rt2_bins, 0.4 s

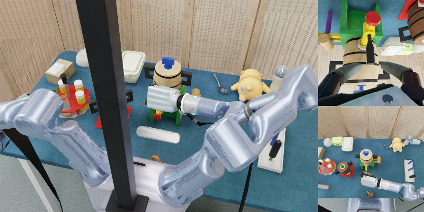R 334 20 250, 74 19 -65, -22 98 4, 30, tips 3 73 131, 5 126 139, -7 87 84, -25 86 81, -44 91 80. L 331 534 77, 41 -63 -66, 85 52 3, 48, tips -1 59 137, 1 129 145, 11 83 87, 29 84 82, 48 90 80. Camera -438 -171 1050, 67 17 -72, 24 -97 0

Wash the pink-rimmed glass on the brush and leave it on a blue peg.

0 128 128 128 128 128 128 162 128 127 128 128 128 128 128 128 128 128 128 128 128 128 128 107 118 127 156 152 84 110 128 128 128 128 128 128 128 128 128 128 128 128 128 128 128
